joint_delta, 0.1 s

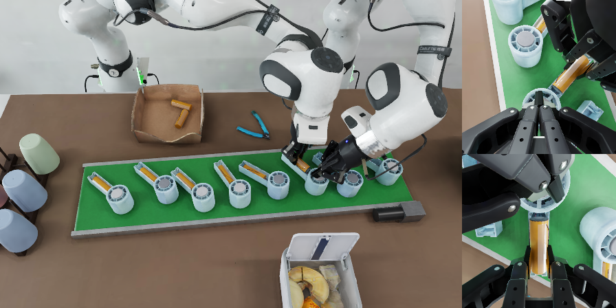R joints 45 45 7 -65 -6 111 15, 482 176 78, 0 -1 -100, 62 -78 0, 22. L joints 40 19 -55 -121 -19 132 101, 549 218 97, -7 -48 -87, -99 16 -1, 0. Camera 1055 -47 880, -59 4 -80, 4 100 2

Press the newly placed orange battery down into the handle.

R499500500497500504500515 L495497506491510506494499
